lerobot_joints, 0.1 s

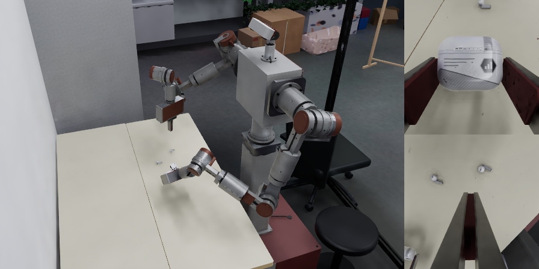R joints 151 -80 -120 -97 49 140 113, 405 -227 176, 4 -2 -100, -89 -46 -3, 0. L joints -106 -91 132 -103 -36 73 31, 477 24 75, 15 -74 -66, -98 -19 0, 53. Camera 827 1413 1290, -28 -78 -56, -94 34 0
{"right_j1.pos": 151.4, "right_j2.pos": -80.4, "right_j3.pos": -120.0, "right_j4.pos": -96.8, "right_j5.pos": 48.5, "right_j6.pos": 140.0, "right_j7.pos": 112.6, "right_grip.pos": 0, "left_j1.pos": -105.7, "left_j2.pos": -91.1, "left_j3.pos": 131.7, "left_j4.pos": -103.1, "left_j5.pos": -36.3, "left_j6.pos": 73.2, "left_j7.pos": 31.4, "left_grip.pos": 63}

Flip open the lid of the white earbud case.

{"right_j1.pos": 151.4, "right_j2.pos": -80.4, "right_j3.pos": -120.0, "right_j4.pos": -96.8, "right_j5.pos": 48.5, "right_j6.pos": 140.0, "right_j7.pos": 112.6, "right_grip.pos": 0, "left_j1.pos": -104.8, "left_j2.pos": -91.0, "left_j3.pos": 137.2, "left_j4.pos": -104.4, "left_j5.pos": -34.4, "left_j6.pos": 70.4, "left_j7.pos": 27.4, "left_grip.pos": 15}
